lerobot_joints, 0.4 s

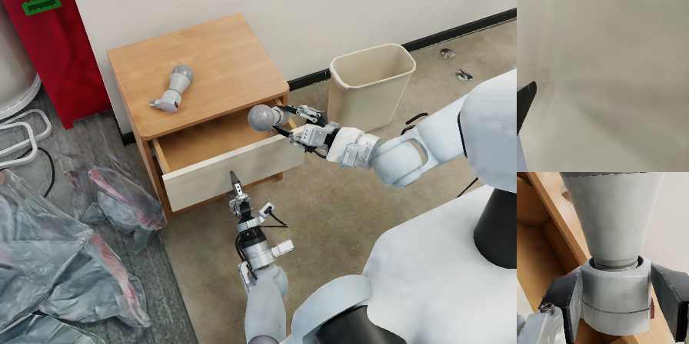R joints 19 50 -86 120 42 -22 52, 537 38 515, 86 49 -13, 40 -49 78, 44. L joints 55 -71 15 -60 49 23 -67, 552 161 337, 88 -4 47, 47 -2 -88, 101. Camera -124 414 1393, 51 -25 -82, -44 -90 1
{"right_j1.pos": 18.9, "right_j2.pos": 49.6, "right_j3.pos": -86.2, "right_j4.pos": 119.8, "right_j5.pos": 42.4, "right_j6.pos": -22.2, "right_j7.pos": 52.2, "right_grip.pos": 44, "left_j1.pos": 54.6, "left_j2.pos": -70.6, "left_j3.pos": 14.6, "left_j4.pos": -60.1, "left_j5.pos": 49.3, "left_j6.pos": 22.7, "left_j7.pos": -66.9, "left_grip.pos": 100}

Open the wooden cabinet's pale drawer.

{"right_j1.pos": 18.9, "right_j2.pos": 49.6, "right_j3.pos": -86.2, "right_j4.pos": 119.8, "right_j5.pos": 42.4, "right_j6.pos": -22.2, "right_j7.pos": 52.2, "right_grip.pos": 0, "left_j1.pos": 62.7, "left_j2.pos": -67.2, "left_j3.pos": 14.6, "left_j4.pos": -68.5, "left_j5.pos": 49.6, "left_j6.pos": 25.9, "left_j7.pos": -69.6, "left_grip.pos": 100}
